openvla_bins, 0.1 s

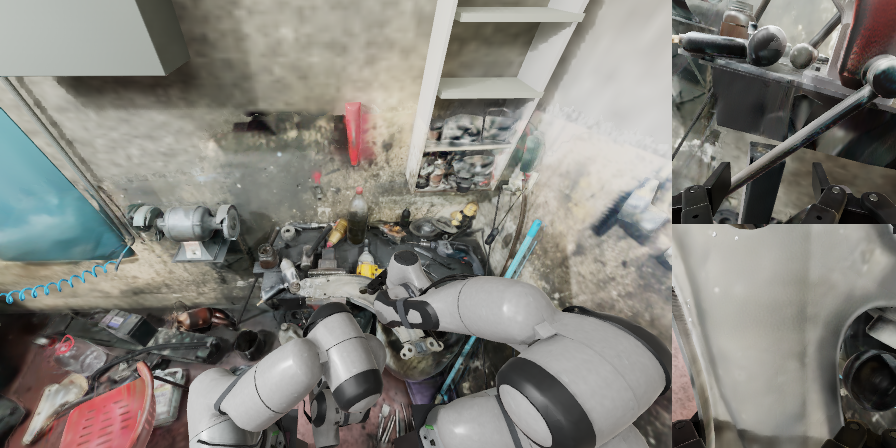R 213 346 979, 5 72 69, 74 -49 46, 85. L -90 488 1086, -19 -57 80, 94 -34 -2, 70. Camera 1088, -2 -67 -74

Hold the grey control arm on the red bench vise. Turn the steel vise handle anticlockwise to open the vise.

128 128 128 128 128 128 237 127 127 130 129 128 127 201
